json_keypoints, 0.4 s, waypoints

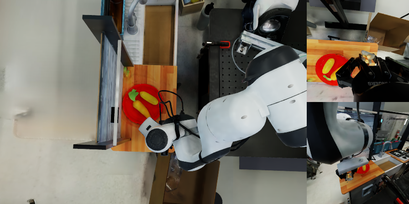R 494 267 64, -11 1 -99, -12 99 2, 45. Camera 547 225 1275, 1 -9 -100, -100 -7 0
{"arm": {"points": [506.9, 266.2, 183.2, 497.6, 235.3, 63.2, 489.5, 299.3, 64.7]}}

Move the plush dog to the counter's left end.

{"arm": {"points": [511.3, 275.3, 154.7, 498.0, 263.5, 35.4, 495.3, 287.7, 35.8]}}
